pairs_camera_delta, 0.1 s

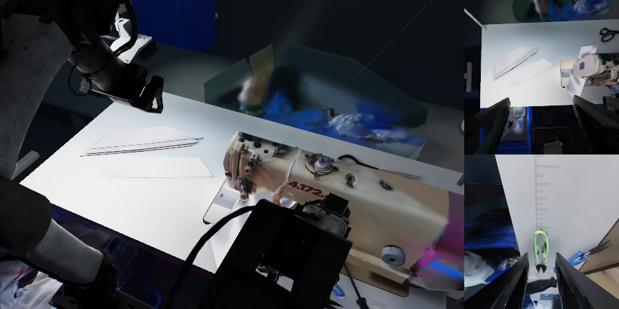R 168 288 677, 16 74 65, 37 -66 66, 41. L -185 -104 637, 18 31 93, 91 30 -28, 98. Camera 701, 0 -71 -71

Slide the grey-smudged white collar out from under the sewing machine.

R: position x=-3 y=-1 z=-2 rotation rx=-0.4 ry=-0.2 rz=+0.0 grip=+1
